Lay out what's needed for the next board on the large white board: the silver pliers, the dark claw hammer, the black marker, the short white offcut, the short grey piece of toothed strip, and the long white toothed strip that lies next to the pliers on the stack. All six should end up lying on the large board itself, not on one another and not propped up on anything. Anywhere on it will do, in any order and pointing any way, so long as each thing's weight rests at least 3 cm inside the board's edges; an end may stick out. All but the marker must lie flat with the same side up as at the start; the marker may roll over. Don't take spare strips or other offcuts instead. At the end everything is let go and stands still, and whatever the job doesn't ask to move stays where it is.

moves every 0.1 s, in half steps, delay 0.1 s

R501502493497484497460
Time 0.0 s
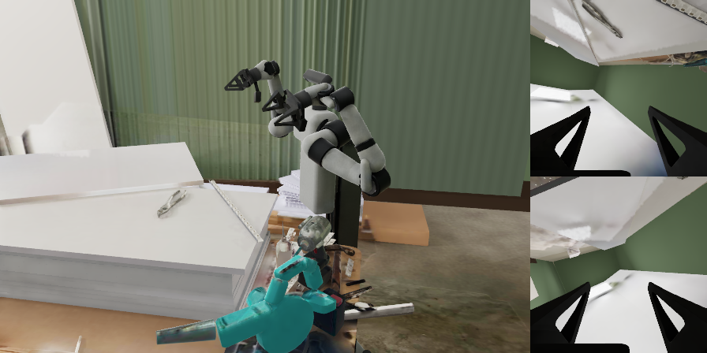C521 R463596754412534468521468408089e526647817 L503600636412538473540532414089e589649622

R505504486494468497460
R505504486490460496467
R506502484490460496488
R503504481491460495500
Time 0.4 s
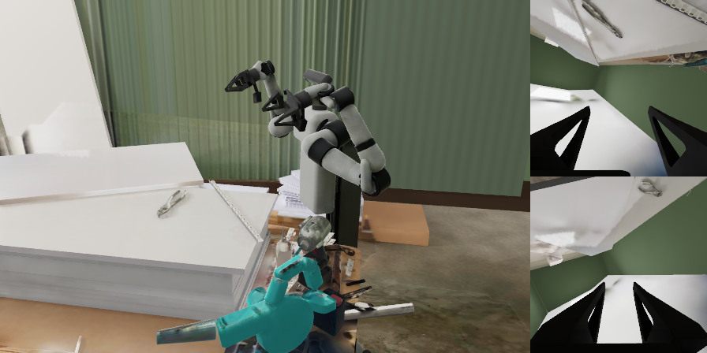C521 R465598749424535445543463418042e525648817 L503600636412538473540532414089e589649622

R500504482493462496500
R500506479493462496500
R502506477494460495500
R499508475494460495500
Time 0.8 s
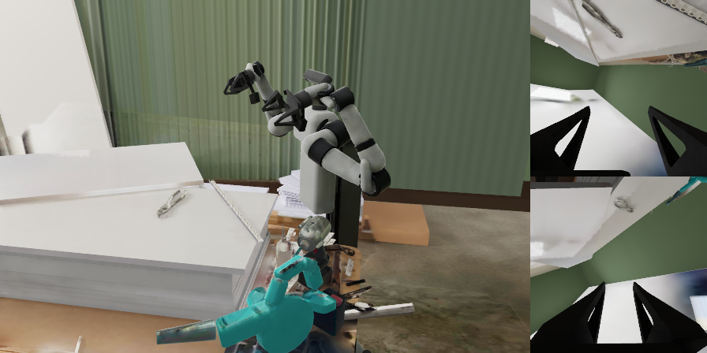C521 R465600746442534426560457433043e522648817 L503600636412538473540532414089e589649622

R498508472494462495500
R498512466495462493500
R497512465497460492500
R495514461498460493500
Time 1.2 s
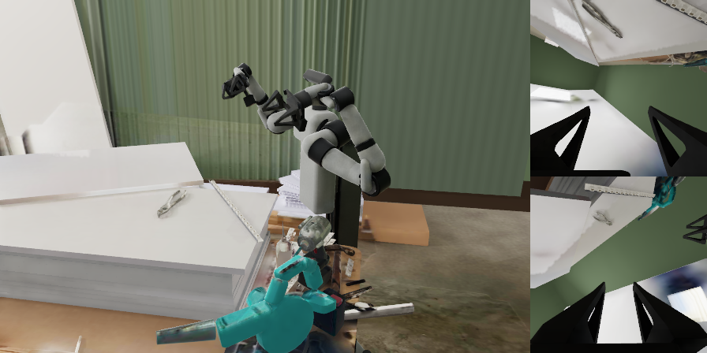C521 R464603739467533411573449454043e516646816 L503600636412538473540532414089e589649622

R495514458498462493500
R494518452500462492500
R494522447501462490500
R493522442502468489500e455458487
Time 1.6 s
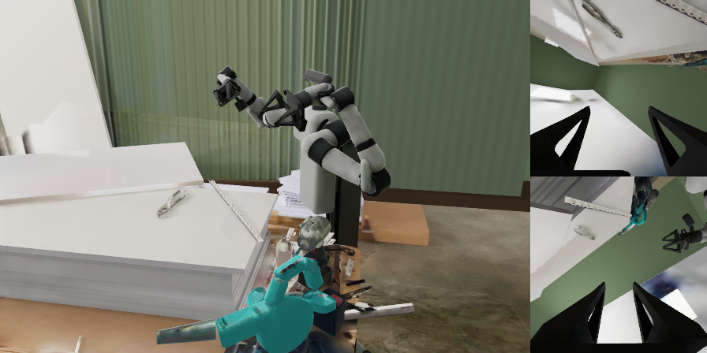C521 R462610729499533406578441479043e505640813 L503600636412538473540532414089e589649622

R492520440505474488500e461450487
R488524438508482488500
R487524440511486488500
R487518440512494489500
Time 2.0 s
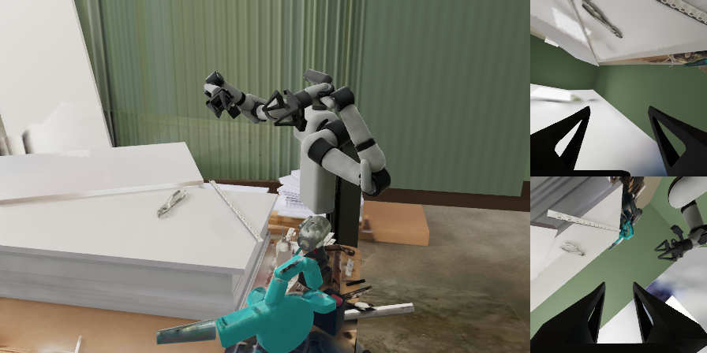C521 R461617716519537409573433488043e496632810 L503600636412538473540532414089e589649622

R485518439513500488500
R487520440518506489500
R484524440519512488500
R490518440523518486500
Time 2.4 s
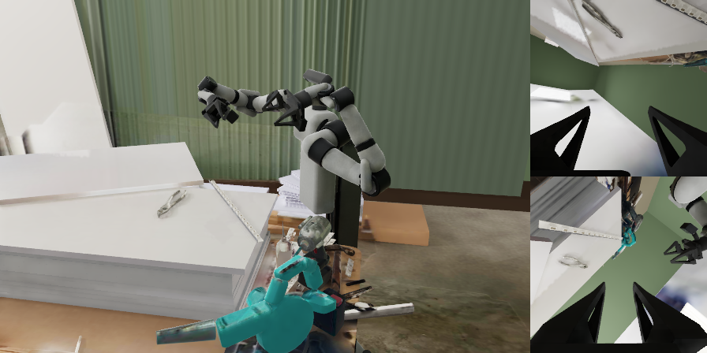C521 R459624703522546414565427478043e491622805 L503600636412538473540532414089e589649622

R494518438525522484500
R495514442526524486500
R497512446525526484500
R499514451525526484500
